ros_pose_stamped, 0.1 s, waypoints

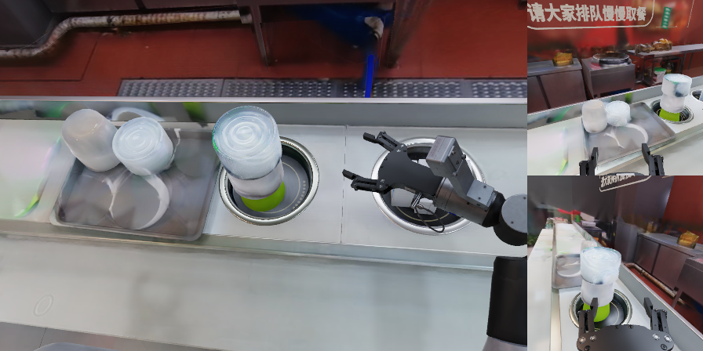R 480 -220 323, 46 88 -9, 89 -45 10, 70. L 256 434 371, 90 -33 -28, -35 -94 -1, 70. Camera 103 -189 961, 46 19 -87, 10 -98 -16
right_pose: {position: {x: 0.4803, y: -0.2204, z: 0.3229}, orientation: {x: -0.611, y: -0.415, z: -0.594, w: 0.319}}
right_gripper: {position: 0.0704}
left_pose: {position: {x: 0.2560, y: 0.4343, z: 0.3709}, orientation: {x: 0.788, y: -0.144, z: 0.589, w: 0.104}}
left_gripper: {position: 0.0704}

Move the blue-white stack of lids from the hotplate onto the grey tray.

right_pose: {position: {x: 0.5041, y: -0.1613, z: 0.3254}, orientation: {x: -0.568, y: -0.497, z: -0.581, w: 0.303}}
